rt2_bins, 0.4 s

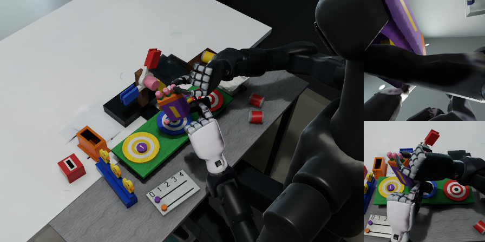R 423 103 320, 58 79 21, -80 52 29, 14, tips 12 101 166, 13 135 184, -2 93 119, -22 96 123, -41 100 123. L 382 45 222, 78 -62 6, 1 11 99, 28, tips 31 107 165, 32 157 173, 30 105 106, 50 108 102, 68 113 99. Camera -67 579 1036, 43 -45 -78, -72 -70 0

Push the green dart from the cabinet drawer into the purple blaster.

0 128 126 123 128 127 127 255 128 128 128 128 128 128 128 128 128 128 128 128 128 128 128 128 128 128 128 128 128 243 128 128 128 128 128 128 128 128 128 128 128 128 128 128 128
